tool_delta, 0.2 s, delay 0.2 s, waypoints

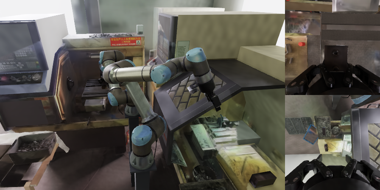R 372 472 779, 47 88 7, -11 -1 99, 88. L -476 934 2010, 0 100 -1, -99 0 -15, 65. Camera 1223, 0 47 88, 100 0 0

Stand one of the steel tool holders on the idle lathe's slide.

L498500508500499500460
